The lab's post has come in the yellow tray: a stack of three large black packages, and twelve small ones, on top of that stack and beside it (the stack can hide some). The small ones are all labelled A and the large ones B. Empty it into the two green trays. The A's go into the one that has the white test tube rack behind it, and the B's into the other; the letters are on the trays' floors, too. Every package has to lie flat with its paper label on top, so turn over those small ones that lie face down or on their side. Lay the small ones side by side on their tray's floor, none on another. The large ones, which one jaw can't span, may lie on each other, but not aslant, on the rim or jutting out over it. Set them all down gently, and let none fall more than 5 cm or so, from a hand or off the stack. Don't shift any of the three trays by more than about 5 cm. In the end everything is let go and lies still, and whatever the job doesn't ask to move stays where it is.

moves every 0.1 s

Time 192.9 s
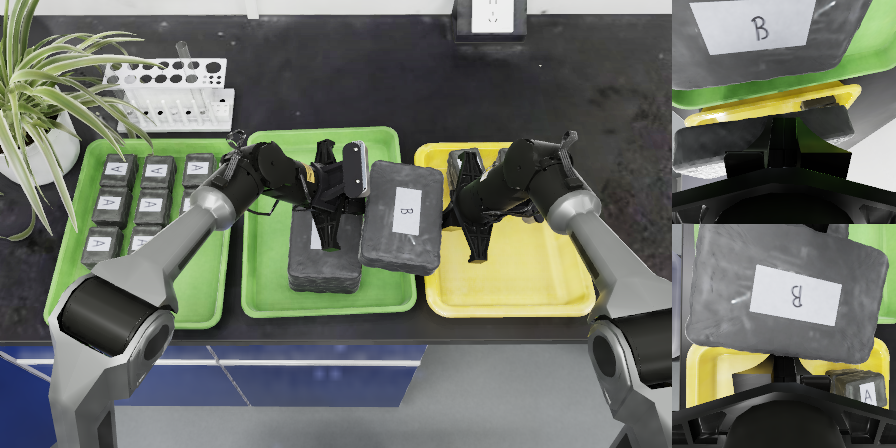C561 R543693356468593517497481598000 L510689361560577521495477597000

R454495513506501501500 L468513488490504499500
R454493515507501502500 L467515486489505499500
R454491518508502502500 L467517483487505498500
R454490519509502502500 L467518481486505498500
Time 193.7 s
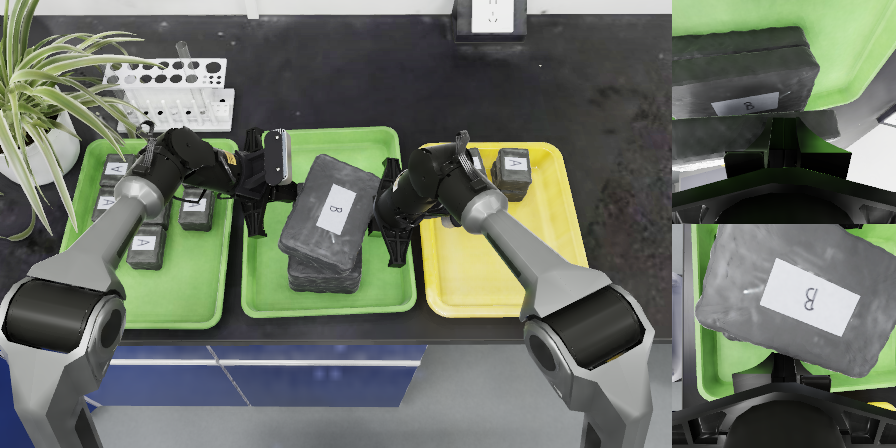C561 R514697354470594513497485599000 L482689366559577524494474597000

R485496523511501503500 L496532474484506497500
R493501524511502503500 L504537473484506496500
R496498525512502503500 L506536473484506496500
R496499526512502503500 L506538474484506496500
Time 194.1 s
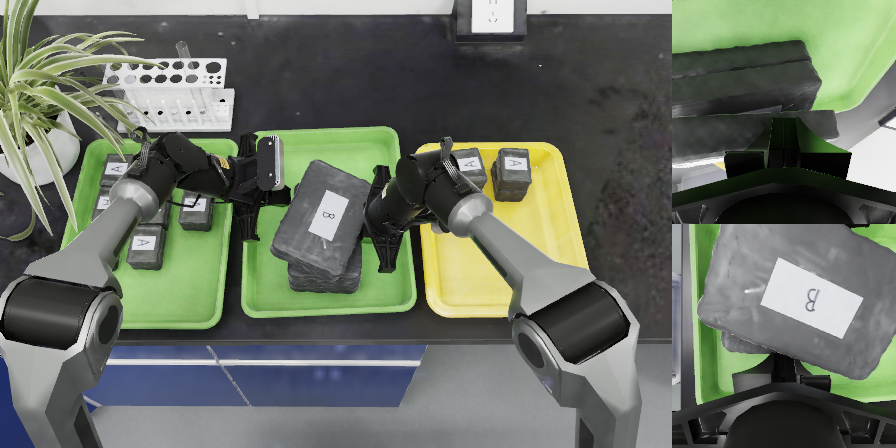C561 R512700354470595512497486599000 L481692366559577524495474596000

R496499526512502504500 L506538474483505496500
R497497526512502504500 L507535473483505497500
R497497525512501503500 L507532472483505497500
R497497525511501503500 L508530470483506496500
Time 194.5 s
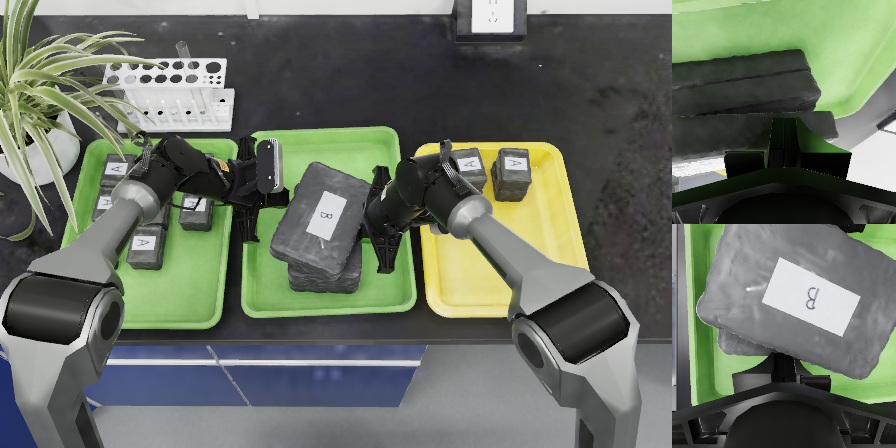C561 R512701354470594514498485599000 L480694367559577524494474596000

R501497524511501502500 L506529471483506497500
R504498524511501502500 L503529471483506497500
R506498524510501501500 L502528471483506497500
R509496524510502501500 L500527471484506497500
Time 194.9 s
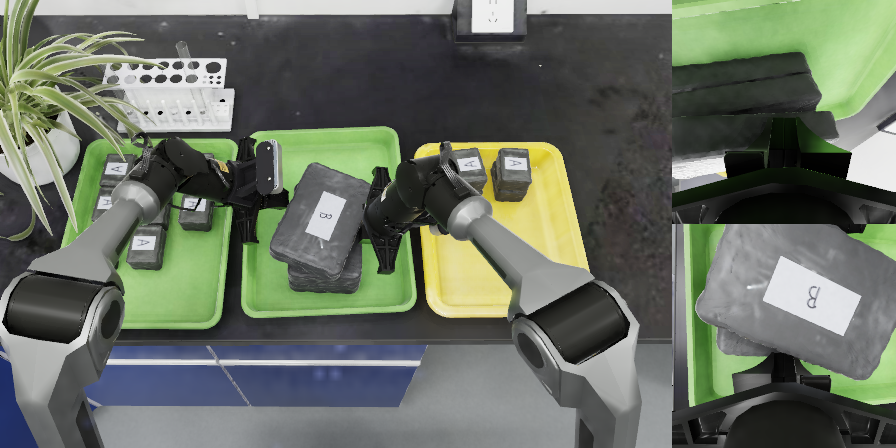C561 R512702354469594514497484599000 L479695367559577524495474596000

R512495524510502501500 L497526472484506497500
R514495524509502501500 L496525472484505498500
R513494524509502500500 L497524473484505497500
R512494523509502500500 L498523473484505497500
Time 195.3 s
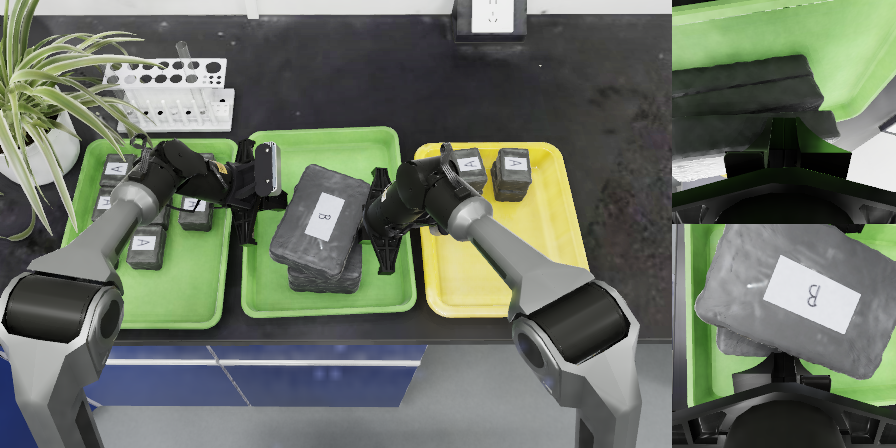C561 R511702354469594514496484599000 L479696367558578524495474596000

R512494523509503500500 L498523473484505497500
R512494523509503500500 L498523473484505497500
R512494523509503500500 L498523474484505497500
R512494523509503500500 L498523474484504497500
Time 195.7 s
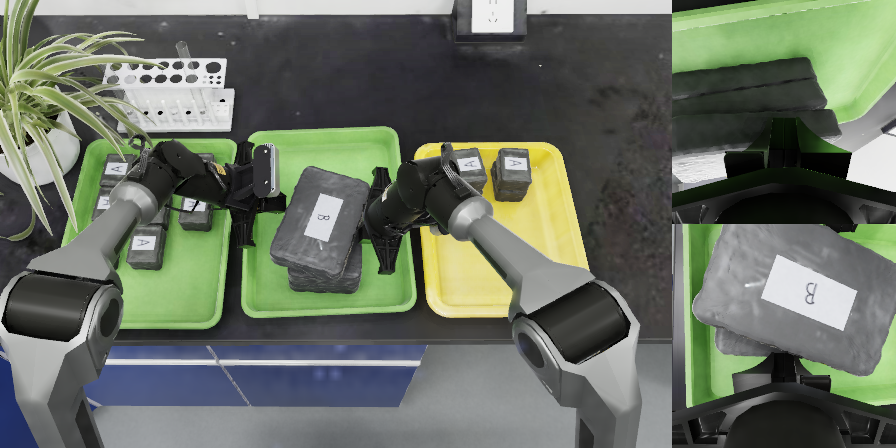C561 R512702355469594515497483598000 L478697366559578522495477597000

R511494521508502500500 L500519476486504498500
R509494517507501500500 L502515478488504498500
R505495511505501500500 L502511483491504499500
R502497504 L501505490495503499500
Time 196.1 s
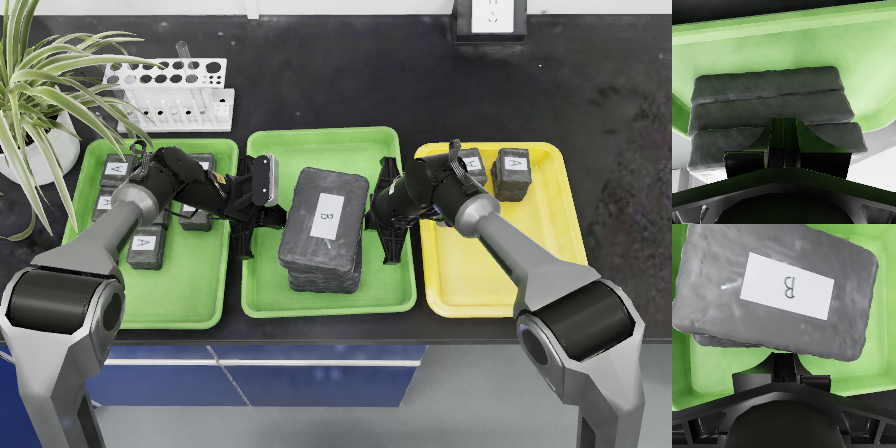C561 R514701360469593522498477597000 L478701361561578513498486599000

L500501495
L499499498
hold
hold
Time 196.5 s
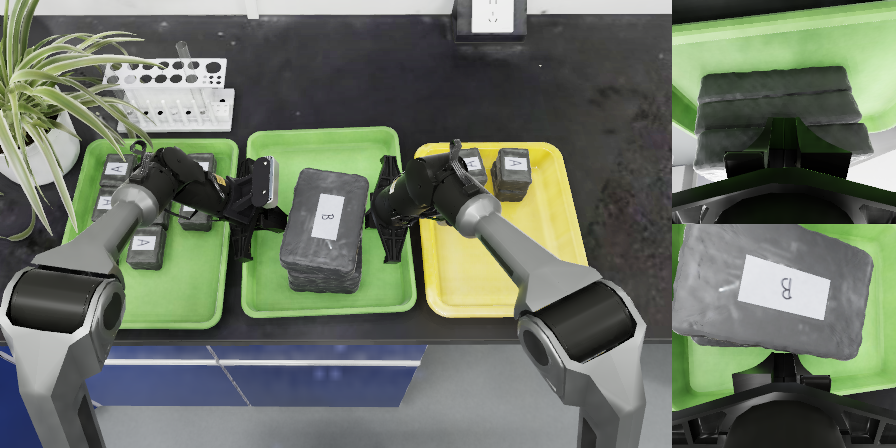C561 R514701360469592523498476597000 L479701359561578510499488599000

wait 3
R501492499 L497491501
R503484499 L495483501
R511478504502496498500 L491469500501499500500
R518475510505493496500 L489457501502497500500
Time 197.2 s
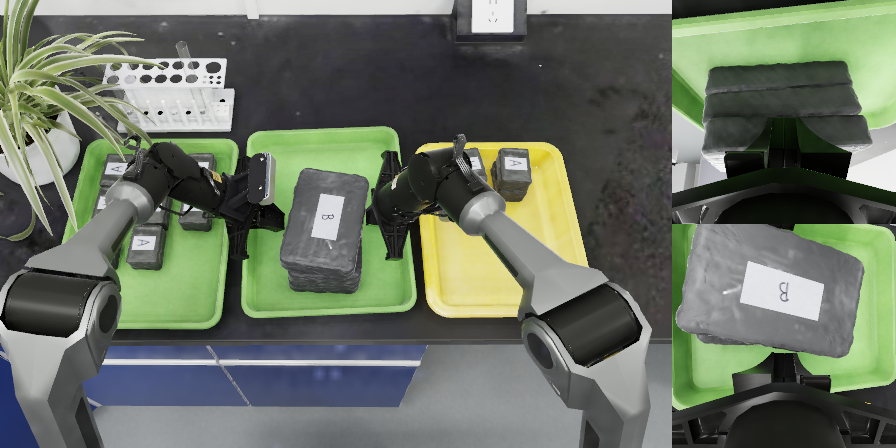C561 R515696361469592523497474597000 L477697359562578509499490599000

R517482509504493496500 L490465502502497500500
R522490513507491494500 L492469500502493498500
R525495516509488492500 L493472498502488496500
R530498520511485490500 L493473496503484495500
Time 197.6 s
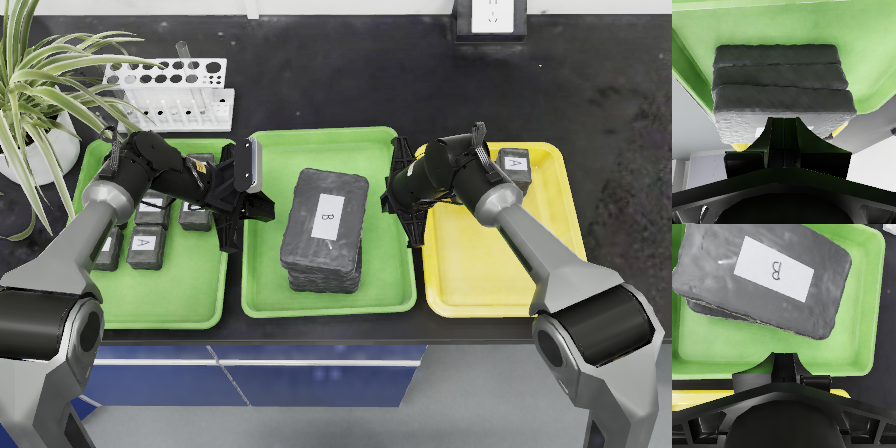C561 R522693365471592527484468593000 L475687357562577513492489599000

R532498523512484489500 L494475498503482494500
R533499524513483488540 L494478499503481493500
R533499524513483488540 L493480499503481493500
R533500523512483487540 L492482499502481493500
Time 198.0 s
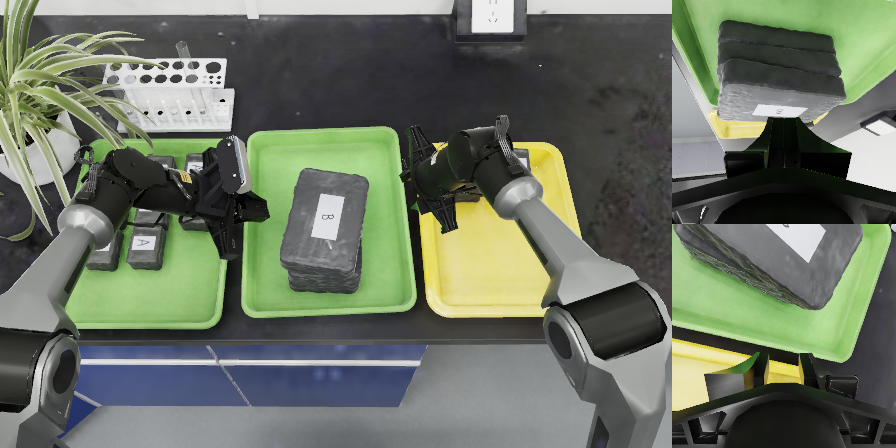C561 R531692371476591533464459584038 L474680353564573525475489596000

R534501522512484487530 L491483499502481493500
R534502521511484486516 L490484499502481493500
R534502521511484486506 L489485499502481493500
R535501520511483485500 L488487499502481493500
